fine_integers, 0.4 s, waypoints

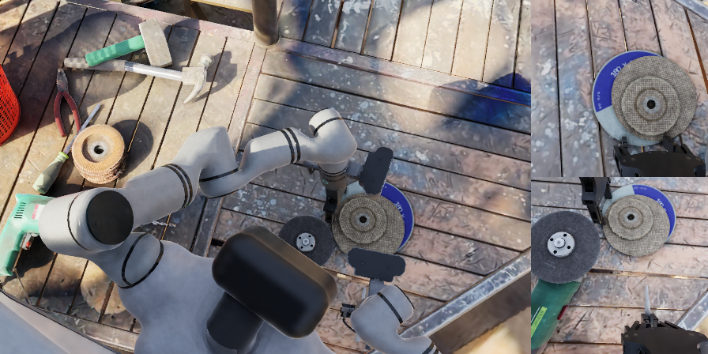R 207 -136 56, 14 6 -99, 42 -91 0, 9. L 383 34 23, 3 -14 -99, -97 -24 1, 64. Camera -74 -106 1360, 29 21 -93, 58 -81 0
20687,-13592,5556,-30315,-6657,-2290,921,38294,3355,2296,23921,-18805,1669,6420

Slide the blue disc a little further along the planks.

20679,-13598,5549,-30307,-6656,-2303,0,38543,3360,2554,23980,-18759,1765,6117
